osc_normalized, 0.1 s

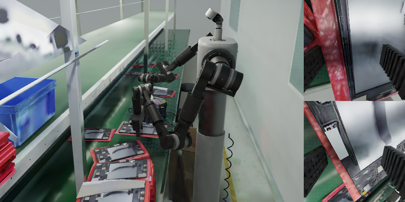R 447 16 144, 17 47 -87, 27 82 50, 63. L 431 162 141, -1 -26 -97, -4 -96 26, 64. Camera 125 1767 930, 13 -93 -34, -99 -14 0

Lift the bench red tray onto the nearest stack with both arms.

[0.018, 0.033, 0.004, 0.018, -0.008, 0.005, -0.51, 0.009, 0.036, 0.000, -0.005, -0.006, 0.018, -0.51]
